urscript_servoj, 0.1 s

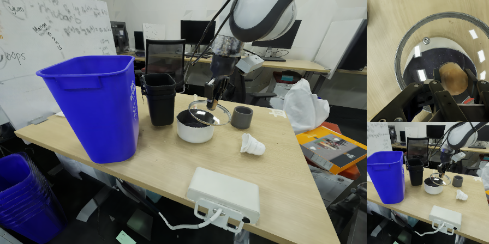R joints -12 24 16 -110 -6 139 -6, 650 44 169, 11 5 -99, -21 98 3, 37. Camera 333 447 397, 65 -54 -53, -63 -78 2
servoj([-0.2050, 0.4178, 0.2780, -1.9273, -0.0962, 2.4335, -0.1105])
rq_move(149)

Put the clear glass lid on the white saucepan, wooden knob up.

servoj([-0.1513, 0.5728, 0.2416, -1.6543, -0.1475, 2.2372, -0.0669])
rq_move(255)
